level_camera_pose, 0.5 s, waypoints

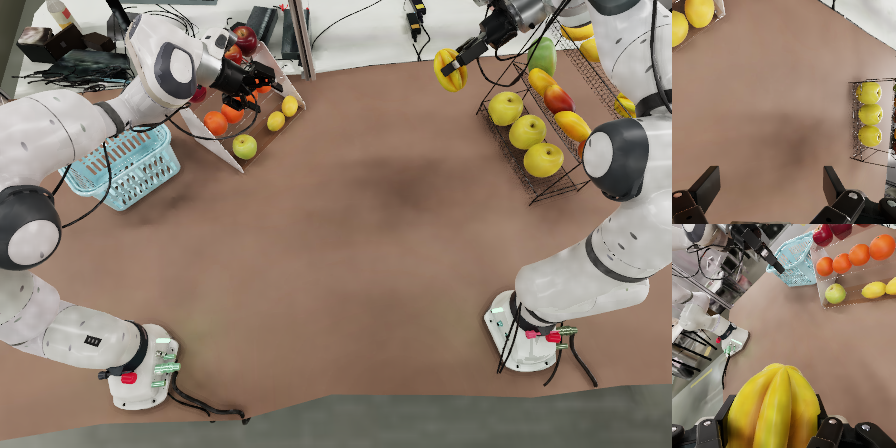R 249 715 715, -79 53 -32, 12 63 76, 64. L -187 799 705, 63 76 16, 75 -65 14, 89. Camera 1158, -2 92 40, 100 2 0
R562679429421553468512563576064 L453700426563576516575435514089

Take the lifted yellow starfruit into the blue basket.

R508675425405495470480584550023 L466676416588547512548416475089
